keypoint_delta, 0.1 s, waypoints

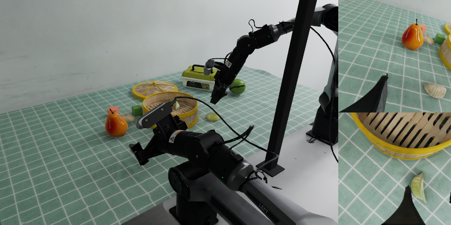R 167 415 888, -38 92 9, 21 0 98, 49. L -55 384 579, -56 38 74, 72 -21 66, 100. Camera 511, 0 47 88, 100 0 0

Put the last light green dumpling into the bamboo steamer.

R513515498498499490492500500 L500500500
